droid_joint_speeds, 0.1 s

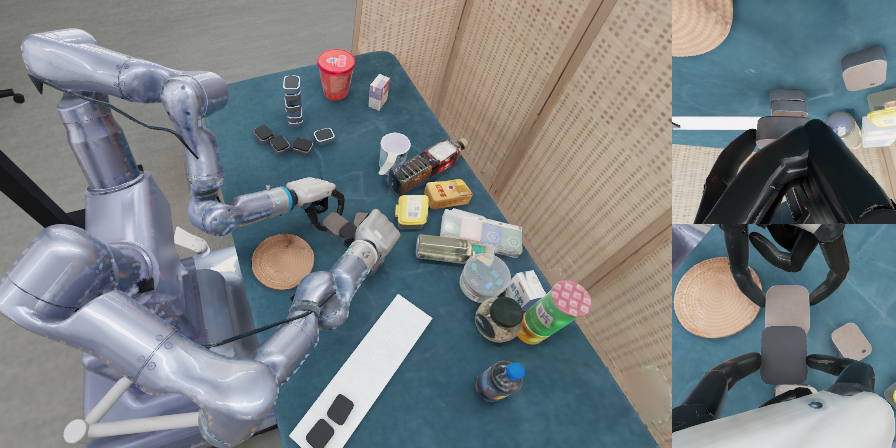R joints 40 -82 47 -81 -49 -4 -29, 439 -79 128, -31 51 -80, 86 51 -1, 39, tips 9 94 120, -3 127 144, -13 80 91, -31 83 85, -46 81 73. L joints -126 -108 -7 -75 -67 83 -6, 405 -15 105, 37 -57 -73, 84 54 0, 46, tips 13 92 120, 31 131 139, 33 73 86, 42 80 64, 58 79 56. Camera 252 -503 907, 17 50 -85, 95 -32 0

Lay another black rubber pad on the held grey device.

[0.21, 0.13, -0.46, -0.24, 0.15, 0.54, 0.17, 0.78, 0.000, 0.000, 0.000, 0.000, 0.000, 0.000, 0.000, 0.000, 0.000, 0.000, 0.000, 0.000, 0.000, 0.000, 0.000, 0.00, 0.00, 0.00, 0.00, 0.00, 0.00, 0.00, 0.75, 0.000, 0.000, 0.000, 0.000, 0.000, 0.000, 0.000, 0.000, 0.000, 0.000, 0.000, 0.000, 0.000, 0.000, 0.000]
